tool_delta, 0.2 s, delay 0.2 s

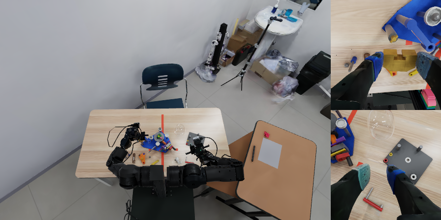R 182 1151 436, -26 64 73, 94 0 33, 20. L -198 1211 500, 13 98 17, 99 -14 2, 42. Camera 1359, -1 85 53, 100 1 0

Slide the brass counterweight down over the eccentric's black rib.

R500500500500500500501 L516551503498499526458
